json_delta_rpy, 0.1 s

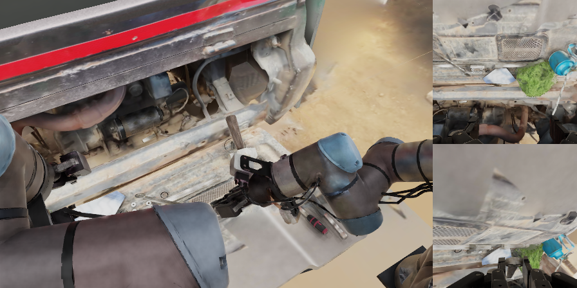R 344 95 203, 37 67 -64, -52 72 45, 24. L 374 375 442, 52 1 -85, -2 100 0, 88. Camera -5 284 880, 57 -32 -76, -48 -88 0

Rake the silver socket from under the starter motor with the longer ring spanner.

{"right": {"position": {"x": 1.0, "y": 0.2, "z": 0.0}, "rotation": {"roll": 0.1, "pitch": 0.0, "yaw": -0.3}, "grip": 0.00}}
